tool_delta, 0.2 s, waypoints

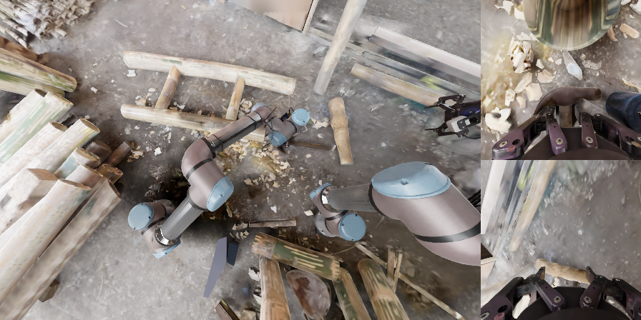R 786 644 346, -16 94 32, 7 33 -94, 88. L 254 954 364, 0 100 -1, 15 0 99, 46. Camera 969, -2 97 25, 100 2 0

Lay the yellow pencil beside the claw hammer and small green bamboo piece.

R500500500500500500500 L510491430500500500493
